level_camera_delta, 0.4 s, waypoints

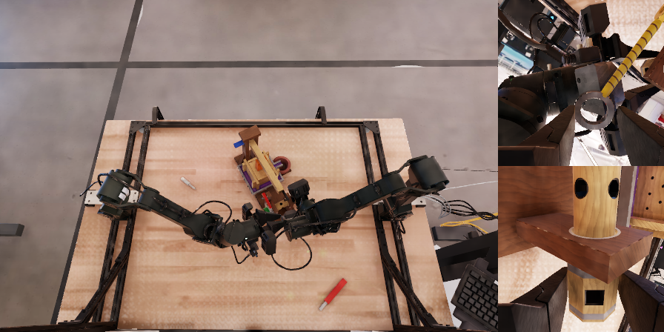R 150 965 335, -26 71 65, -34 -70 63, 32. L 84 882 235, 91 25 32, -41 54 74, 29. Camera 1043, -1 90 43, 100 1 0

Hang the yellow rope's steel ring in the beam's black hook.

R498499499500500501514 L501498501500498499486
